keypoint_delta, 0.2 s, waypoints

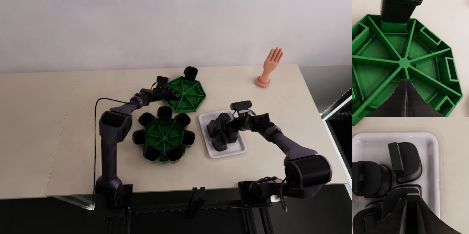R 275 877 477, -12 88 46, 98 3 20, 11. L -15 918 685, 60 60 53, 78 -27 -57, 0. Camera 1010, -1 86 50, 100 1 0

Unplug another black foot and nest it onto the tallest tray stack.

R500500499481499497519500504 L500500500500501500500501499
